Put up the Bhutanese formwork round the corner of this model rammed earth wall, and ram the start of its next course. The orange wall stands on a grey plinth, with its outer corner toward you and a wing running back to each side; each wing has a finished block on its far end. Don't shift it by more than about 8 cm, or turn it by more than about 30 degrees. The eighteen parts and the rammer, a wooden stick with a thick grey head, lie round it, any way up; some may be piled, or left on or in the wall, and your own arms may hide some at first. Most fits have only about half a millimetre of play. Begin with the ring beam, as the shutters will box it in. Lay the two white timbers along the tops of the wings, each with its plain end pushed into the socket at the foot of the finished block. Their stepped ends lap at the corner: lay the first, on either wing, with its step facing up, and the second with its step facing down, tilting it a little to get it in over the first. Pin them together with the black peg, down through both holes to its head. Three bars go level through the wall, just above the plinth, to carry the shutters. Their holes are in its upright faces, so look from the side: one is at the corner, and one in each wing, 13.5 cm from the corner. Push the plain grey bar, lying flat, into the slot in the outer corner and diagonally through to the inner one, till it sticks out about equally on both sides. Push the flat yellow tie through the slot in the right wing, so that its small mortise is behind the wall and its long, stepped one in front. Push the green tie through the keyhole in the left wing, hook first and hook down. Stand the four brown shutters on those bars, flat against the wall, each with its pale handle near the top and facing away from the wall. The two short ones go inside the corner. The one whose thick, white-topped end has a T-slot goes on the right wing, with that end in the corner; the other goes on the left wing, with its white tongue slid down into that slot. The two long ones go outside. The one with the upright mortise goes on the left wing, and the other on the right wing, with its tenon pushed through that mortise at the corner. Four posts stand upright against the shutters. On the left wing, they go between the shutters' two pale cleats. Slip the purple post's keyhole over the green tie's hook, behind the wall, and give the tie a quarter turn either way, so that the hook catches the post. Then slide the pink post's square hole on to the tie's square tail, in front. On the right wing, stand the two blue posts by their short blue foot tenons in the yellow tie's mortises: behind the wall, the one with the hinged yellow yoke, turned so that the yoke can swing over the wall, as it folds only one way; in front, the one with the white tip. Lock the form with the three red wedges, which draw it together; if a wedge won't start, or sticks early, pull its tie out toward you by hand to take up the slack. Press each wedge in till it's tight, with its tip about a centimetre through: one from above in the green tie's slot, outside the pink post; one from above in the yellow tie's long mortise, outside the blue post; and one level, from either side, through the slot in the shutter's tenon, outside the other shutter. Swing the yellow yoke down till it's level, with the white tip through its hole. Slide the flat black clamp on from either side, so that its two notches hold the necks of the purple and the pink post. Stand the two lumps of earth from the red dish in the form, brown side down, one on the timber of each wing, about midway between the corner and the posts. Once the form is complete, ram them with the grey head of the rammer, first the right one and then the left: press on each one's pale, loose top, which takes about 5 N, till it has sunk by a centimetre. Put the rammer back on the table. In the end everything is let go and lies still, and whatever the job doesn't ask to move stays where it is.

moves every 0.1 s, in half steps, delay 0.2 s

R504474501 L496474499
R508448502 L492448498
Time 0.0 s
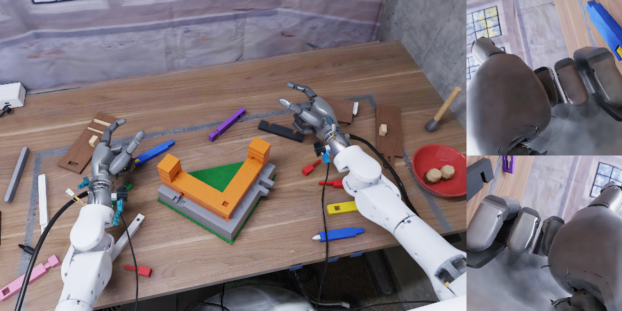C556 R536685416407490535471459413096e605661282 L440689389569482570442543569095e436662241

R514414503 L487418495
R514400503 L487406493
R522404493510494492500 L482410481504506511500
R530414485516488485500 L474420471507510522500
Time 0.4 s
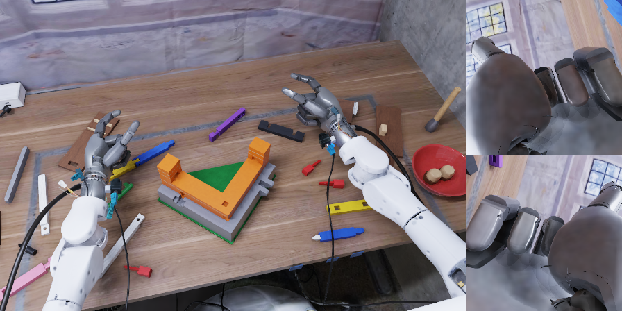C556 R538675417407491536471458414096e611659281 L438678389569482570442544568095e432660237

R538446478520484478460 L465450465507512530460
R538466476520482474460 L468472462506514534460
R540484477519482472461 L468488462504516534463
R544490479517482471477 L464492461504516534478
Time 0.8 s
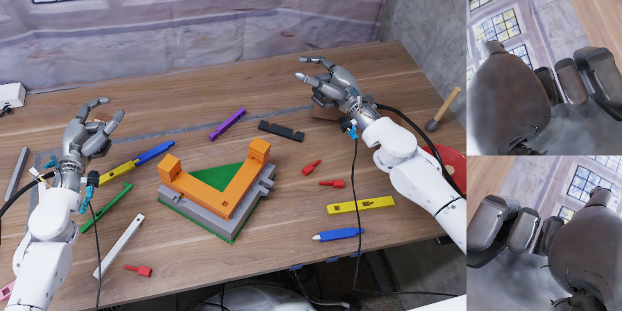C556 R543660413403498526476471407063e621652280 L434663384576490564441531575061e423654232

R544494479515482471492 L462496462502514535492
R542494479515482471500 L464498463500514535500
R542496479514484468500 L465498463498516534500
R543496481512484468500 L463498465498514534500
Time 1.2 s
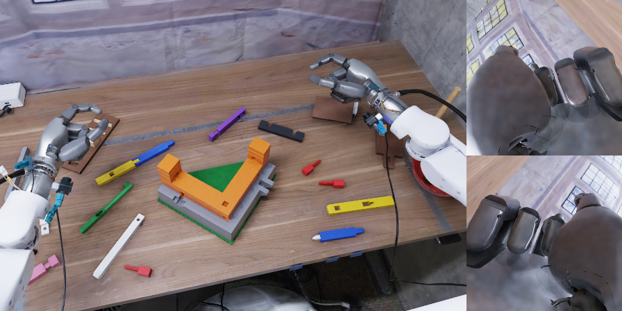C556 R551657408402515513485487402029e629645281 L428661376584508554445515582030e415646229

R543496481512484468500 L463498467496514534500
R543496481510484465500 L465498465496514536500
R543496481508486465500 L463498465494514536500
R543494483508486465500 L463496465494512536500
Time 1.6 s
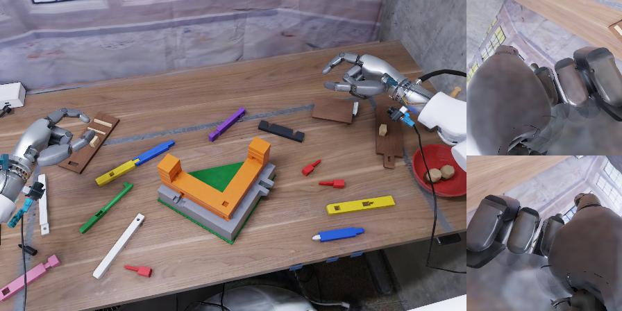C556 R558657403407536503496498400029e636636282 L423661369585529544453504588030e409638227

R539496480506486464500 L463500467492512535500
R539496480506486464500 L467502466490512535500
R539496480504488464500 L467500466490512535500
R540498479504488464500 L467498466488512534500
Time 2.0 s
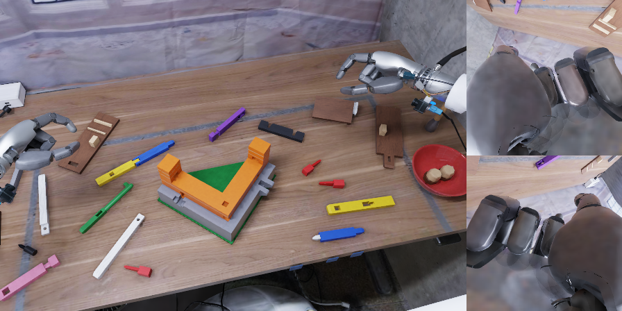C556 R567657399419558496506502400029e641626283 L417661362578552534461498592030e404628225

R544498479502490464500e512472494 L467500466486510534500e491470488
R544500479500490463500e508482494 L467500466485510536500e495478486
R545496484500492465500 L469496466488508532500
R549496485500494463500 L469498466486508532500
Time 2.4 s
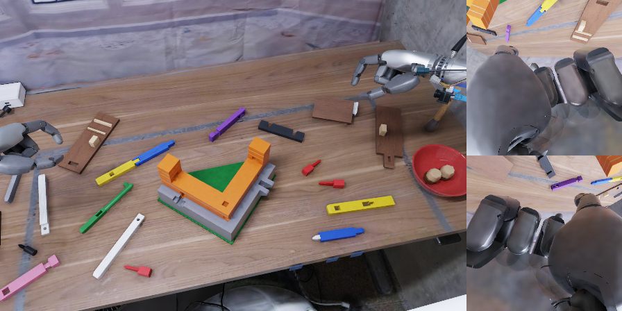C556 R575657395438578491515501401029e645617283 L410662355565572522469498595030e400619224

R552498488500496465500 L465504463484506535500
R552502488497496469500e500498500 L464506463484506535500e498484489
R553504494497496477500e495524505 L462506460482506533500e502502492
R544494504500498490500 L465500467485504527500
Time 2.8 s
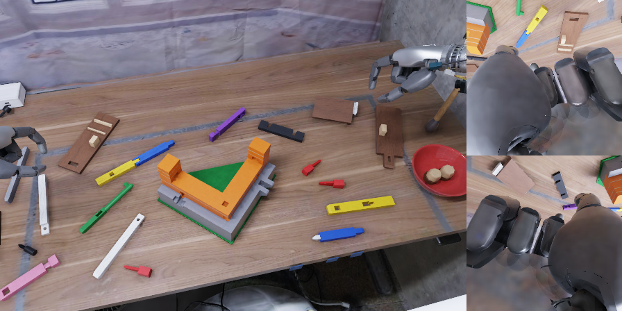C556 R586657392460591488519495402029e647610282 L403662348546588511475501597030e399611221

R531490509 L479496483492502517500
R513496505e493528504 L479500483492500515500e502514499
Re489540504 L474506480490500516500e504526501
R497498503 L480496487495500511500
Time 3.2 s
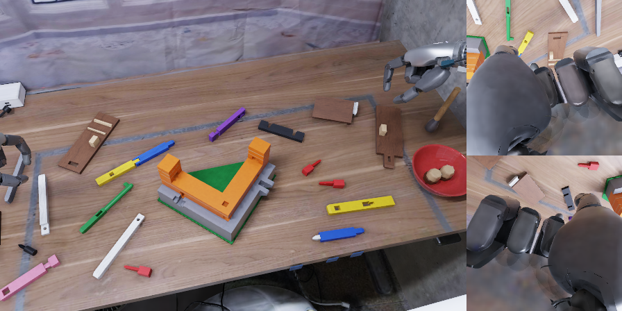C556 R593657392467594487520493402029e646612283 L396663342530595502476506597030e399610220

R499494504 L487492495498502508500
L487498493e504526507
Re489532504 L483502492497500503500e506538510
Re487536503 L488496499500498500500
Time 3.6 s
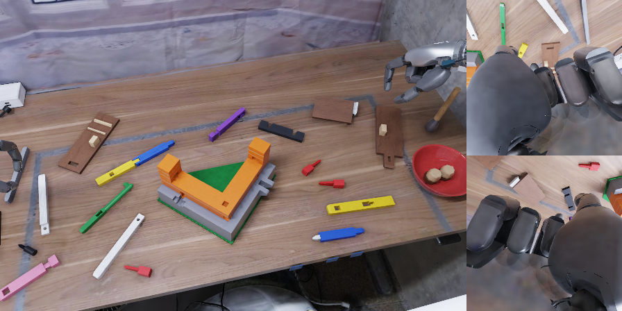C556 R593657392467594487519493402029e645617283 L392664339522597497476508597030e399613220

R496496501 L487492501501500502500
R500496500 L484496496e506524510
L485498494497500503500e506528510
L493496503
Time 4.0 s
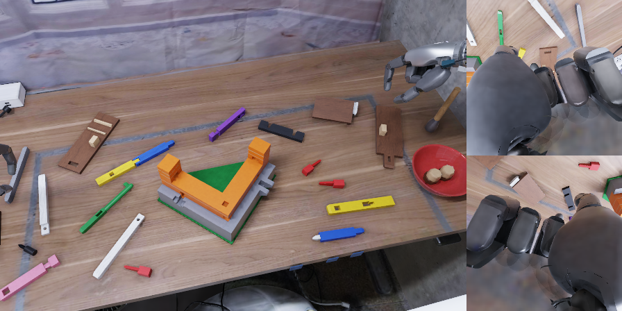C556 R593657392467593487520494402029e643620284 L389664338520598496476509597030e400617221

L497494505
hold
hold
hold
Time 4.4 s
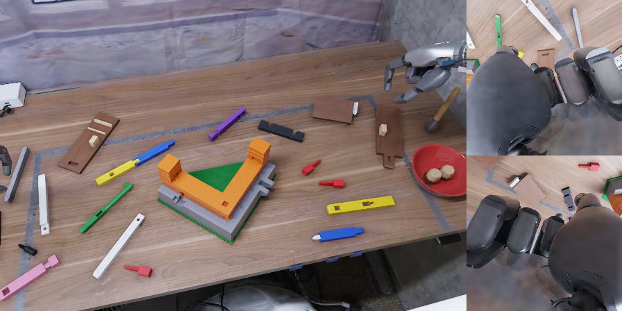C556 R593657392467594487519493402029e643621284 L388663338519598495476510597030e401620223

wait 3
L482480496502498499500
L464460494503496497500
L459462517507490487500
L466472541511486478500
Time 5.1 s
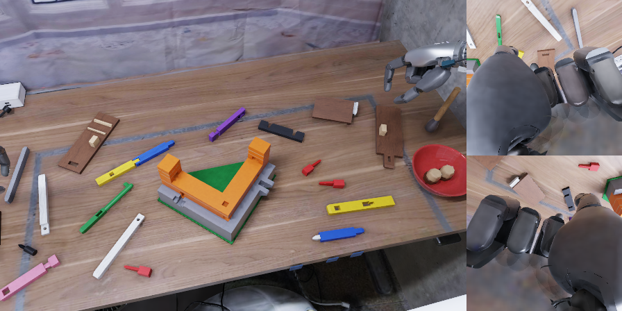C556 R593657392467594487519493402029e643621284 L386662337520598495476510597030e400620223

L485500548511482472500
L499516549511480470500
L509532539512480468500
L513540532512478468500
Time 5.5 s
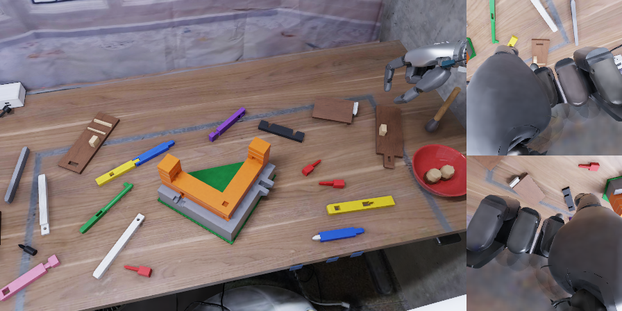C556 R593657392467594487519493402029e643621284 L381659343535594504467508594030e401621228

L511546521509474471500
L511550515508474473500
L513550507510472476500
L514552503509470478500
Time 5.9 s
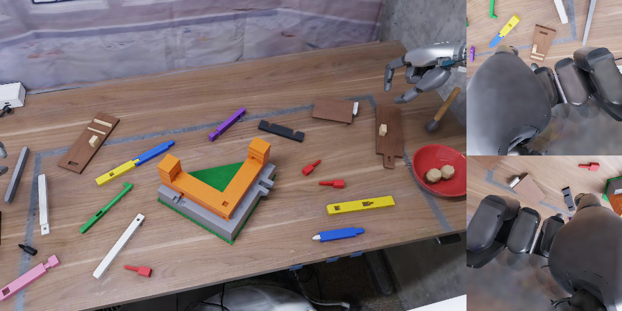C556 R593657392467594487519493402029e643621284 L382666350552583519453509588030e404630228

L513552497509470479500
L514552495508468481500
L511550490508466485500
L511548488507466487500
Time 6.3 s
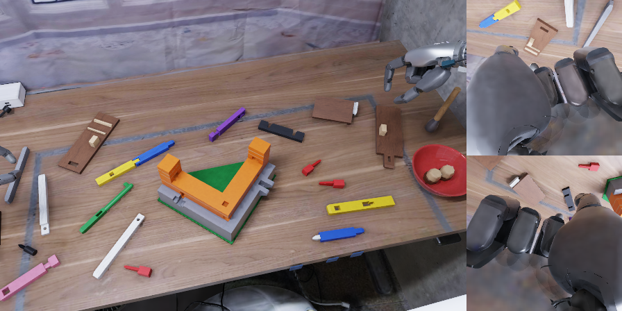C556 R593657392467594487519493402029e643621284 L383674352557573537437510577030e410640221

L511546486507466489500
L512546484505464489500
L512544482502464490500
L510542482501464494500
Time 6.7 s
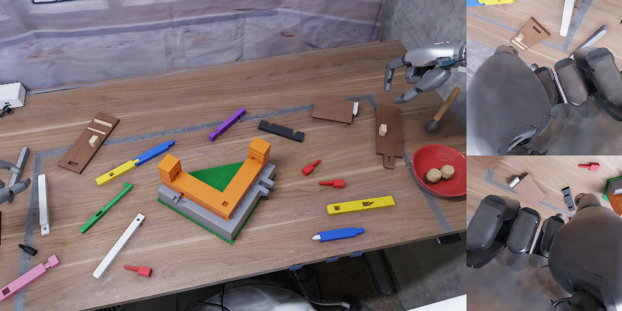C556 R593657392467594487519493402029e643621284 L384683351551566555420512559030e420650213

L512542482501464496500
L515542481499462496500
L517540481497464497500
L517536481496464499500
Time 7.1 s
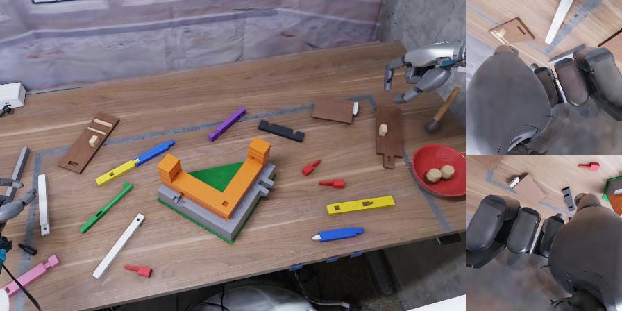C556 R593657392467594487519493402029e643621284 L383691347535565568407514535030e431658209

L515532481496464501500
L516528483493466503500
L516526483491466504500
L516524485491466504500
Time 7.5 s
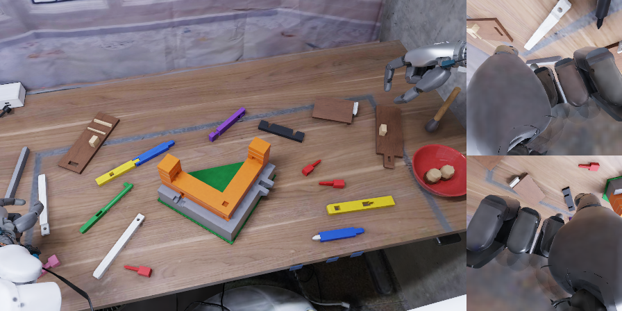C556 R593657392467594487519493402029e643621284 L383699342515568571401514508030e442665212

L515520487491468504500
L513514489491472504500
L512510494493482503500
L507506496493484503500
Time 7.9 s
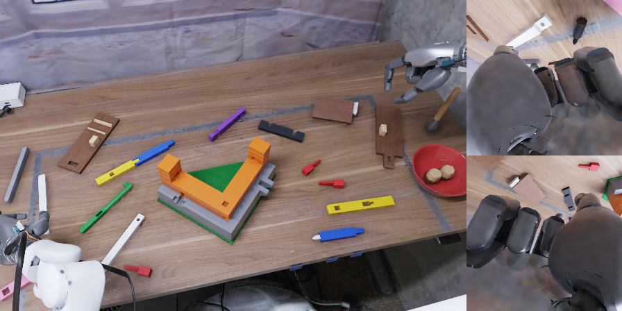C556 R593657392467594487519493402029e643621284 L384704337495574567402508483030e452669220

L500506490493482504500
L504504493493484504500
L501496496493486503500
L492486498493486503500e528500548
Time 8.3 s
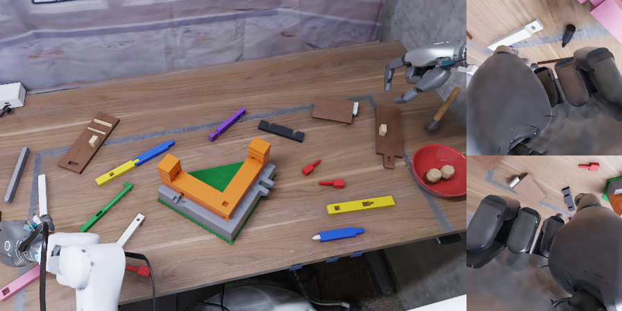C556 R593657392467594487519493402029e643621284 L385705334484577561405504470030e458670228

L493484503495492503500e523500534
L506500508
L501502502
L498500500
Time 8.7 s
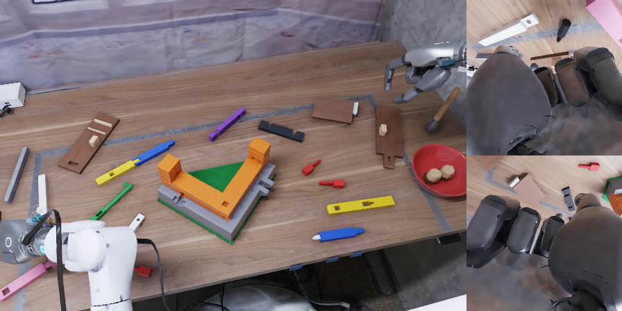C556 R593657392467594487519493402029e643621284 L384704334478579557407500463030e462670235

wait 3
L496524509
L493548519
L496566524
L495566523
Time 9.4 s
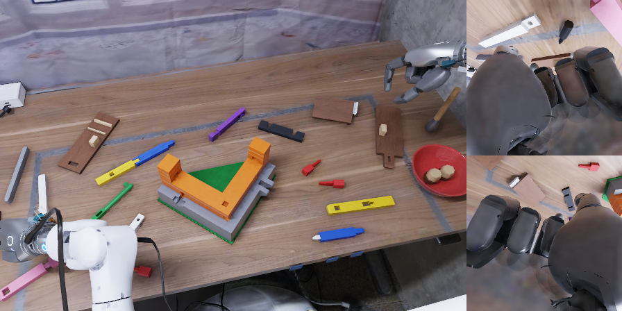C556 R593657392467594487519493402029e643621284 L383706335478579557407500463030e463670236

L495554519e529496525
L496540516e526496522
L501536515
L497530512
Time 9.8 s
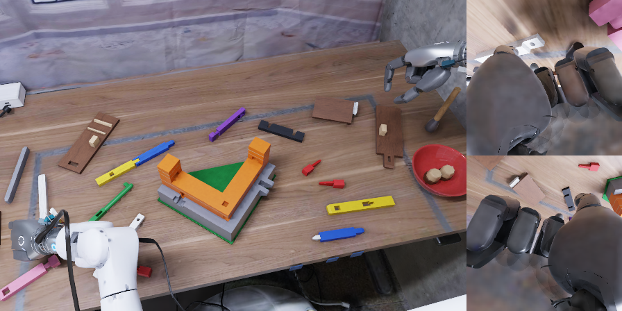C556 R593657392467594487519493402029e643621284 L382717340477579556407500463030e467670240

L496516509502500499488
L497506505502500499488
L498500501500500500478
L501500502500500500483
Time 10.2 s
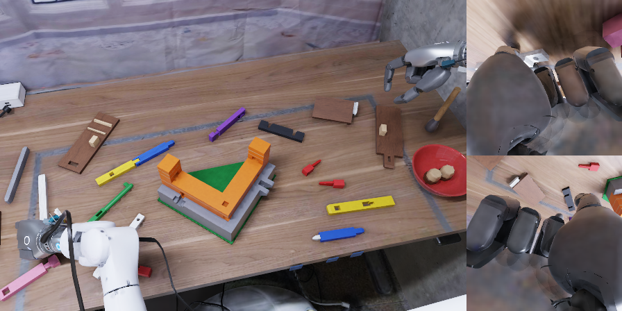C556 R593657392467594487519493402029e643621284 L382722342478579557407501463022e468669243

L501476502500500500488
L501454502500500500488
L499438504502500500488
L499436506
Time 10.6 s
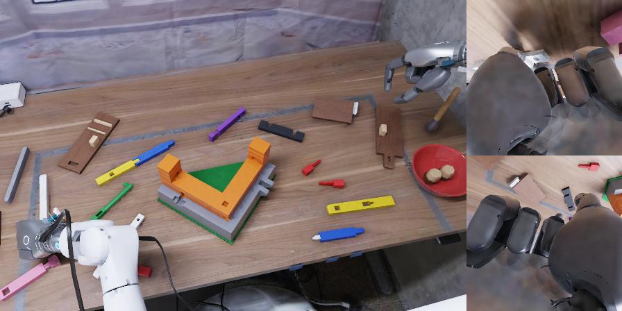C556 R593657392467594487519493402029e643621284 L382720341479580556407501463015e468669243

L499458506e505500503
L499480506e511500505
L505500503
hold
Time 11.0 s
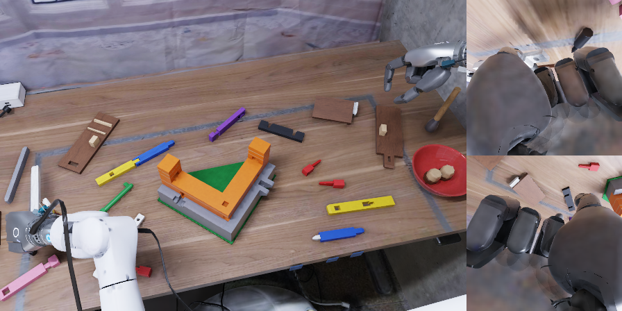C556 R593657392467594487519493402029e643621284 L381711342478579557407501463015e467669243

hold
hold
hold
hold
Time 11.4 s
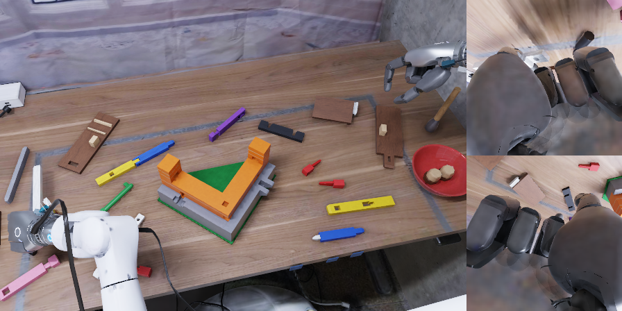C556 R593657392467594487519493402029e643621284 L382711342479579557407502463015e468669244

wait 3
L496494526506502501490
L493488550510504500490
L494474562515504499490
L494460562519504498490
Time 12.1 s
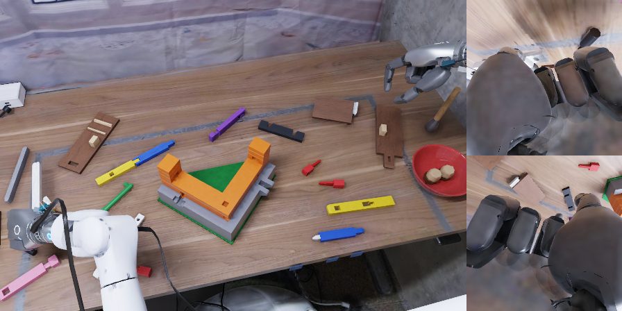C556 R593657392467594487519493402029e643621284 L381710345479578559407502464015e468669245

L497460555517502498490
L499456549517502498490
L502450554519504496490
Re496510501 L502442554521504497490
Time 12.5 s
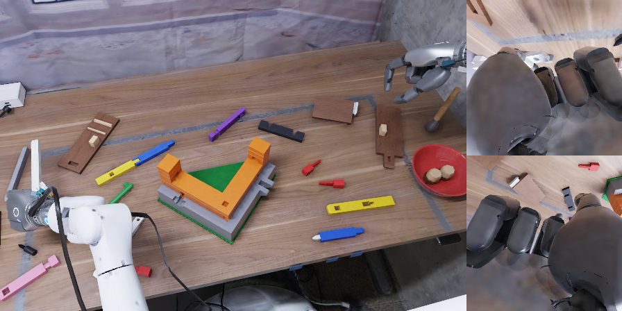C556 R593657392467594487519493402029e643621284 L381703356481571568406507467015e468667250

Re496510501 L500460535515502497490
R484496498500498498500 L503460531515502497490
R472494496499494496500 L506450536520504494490
R465494492499492494500 L508436545524506495490
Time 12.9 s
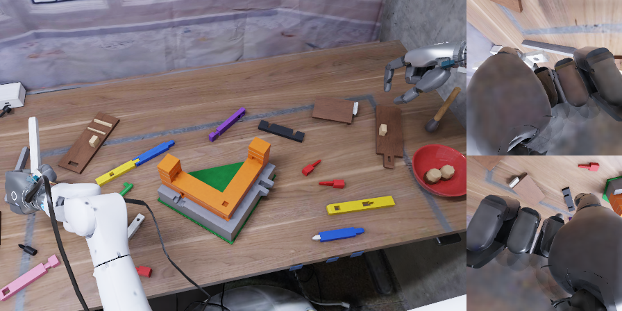C556 R593657392467594487519493402029e643622284 L381695365485562577405513471015e468666253

R479496495499494496500 L503458530515502497490
R467506492499492496500 L506458526514502495490
R451514491499488494500 L513446532518504492490e492498506
R437518487500486492500 L514432538524506493490e490498506
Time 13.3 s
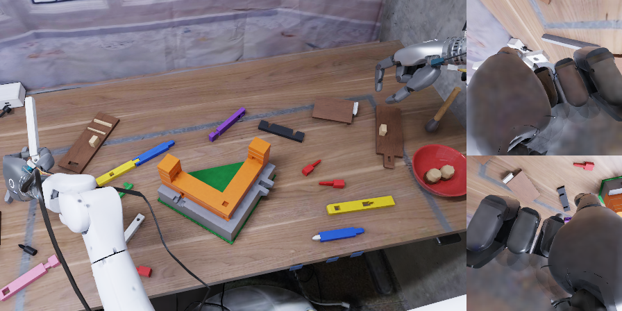C556 R587656391471594485523492403029e642621286 L383686371489553584405519475015e468665255

R459512492499490496500 L505454524515504499490
R453510491501490496500 L510456521515504499490
R441512490502488492500 L518446527519506496490
R425514487502482492500e483500527 L525434533522508493490
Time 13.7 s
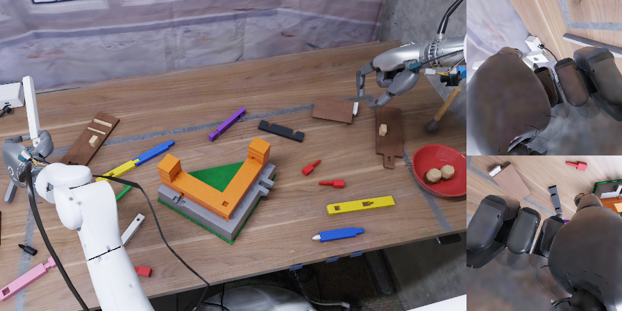C556 R578659389476595483530491405029e640622289 L385676377494542590405526481015e468665256

R450506493501488496500e492492519 L516460520514504495490
R452504493503490495500 L520460519513504499490e494500499
R440504492504486491500 L533454524515508497490e493502496
R423506486504482491500 L541442528517510498490
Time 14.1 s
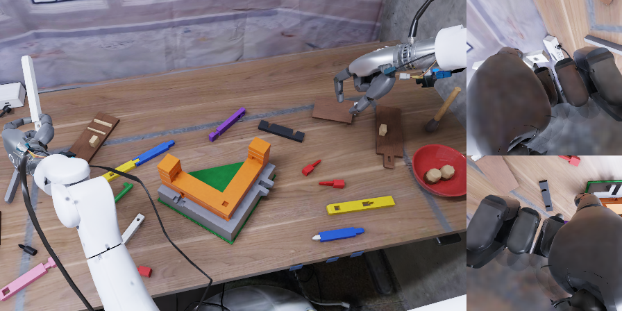C556 R567661387481597482538491408029e637623293 L389667382499531595406531489015e469664257

R450502493503488497500 L525464518511506498490
R450500493505488497500 L537474519508506500490
R440500492506486493500e481494526 L554470523508510502490
R421498488506482491500e476494533 L569466529508512502490e497502495
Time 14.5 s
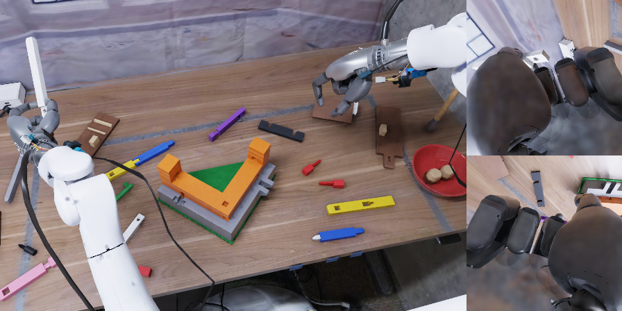C556 R556662385487598483546491412029e633624298 L395658386503522597406533496015e469665256

R452498493506490493500 L543480518504508501490e489502495
R450496493507490496500 L542490514499508504490
R440496492508486492500 L556494515497508505490
R421492486510482492500 L577492522496512507490
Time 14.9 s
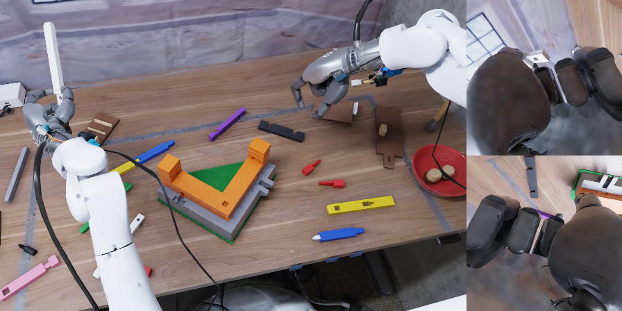C556 R545662384493599487553492415029e630623303 L405653391509518598405532503015e469665256

R448492492507488496500e482490525 L552494514499508504490
R450492493507488496500e482484525 L551500510499508506490
R442490493510486492500 L561502510496508507490e492504492
R423486486512482491500 L578502516496512509490e492504492
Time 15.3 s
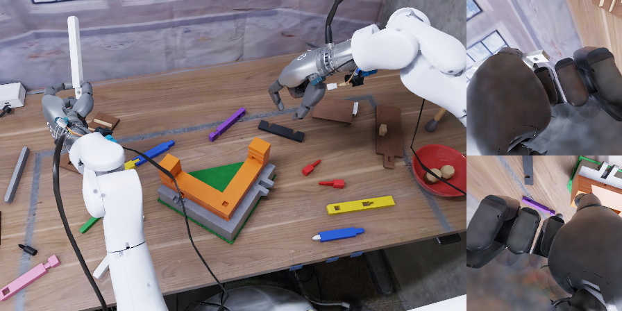C556 R533661382498600491560494420029e624624307 L416651394514520597404528508015e470665256

R449490490508488494500 L549500509496508507490
R450488493509490496500 L550508506496506507490
R442488493512486493500e471484528 L562512506493508511490
R424484484514482491500e461480534 L580516508493512513490
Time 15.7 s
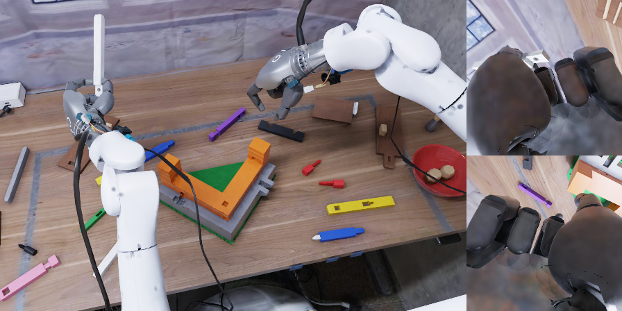C556 R522660380503600498567496426029e618623313 L427652396518523596404524513015e470665255

R450486493512488494500 L552512504496506507490
R451486491512488494500 L549518499494506507490
R443484491514486491500 L560524498491508510490
R424480482516482492500 L577526497491510512490
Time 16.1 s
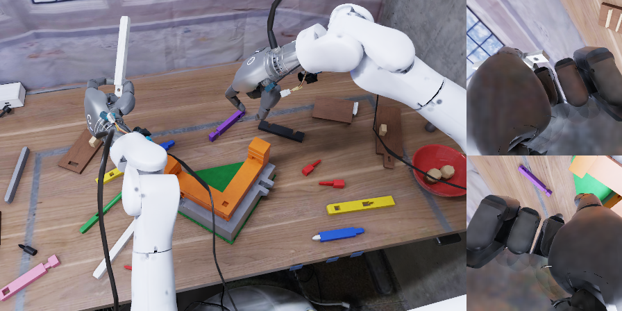C556 R511658378508599507573499432029e613621317 L439653397521527594403518517015e471666253

R451486489511488496500e477478519 L552516498494506509490
R457488490512490494500e479474518 L549522491492506508490
R450484493516488492500 L554530482491506510490
R430480482518484492500 L571534480491508512490
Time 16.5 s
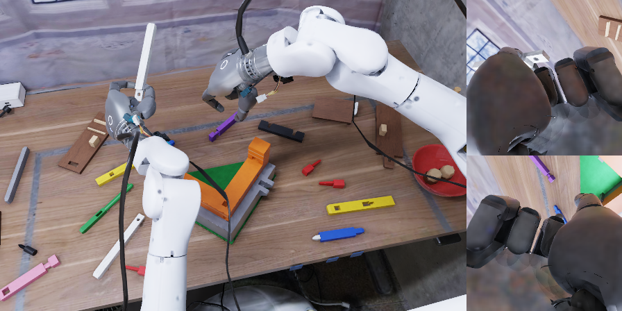C556 R500655376511598516579502439029e606619321 L450656396523533591403512521015e473666252

R456486486512490494500 L546526486492506508490
R460488488514490495500 L540526477492506506490
R453488491518488494500e470478515 L541528464492504508490
R437486481520484494500e461474518 L556540455491506510490
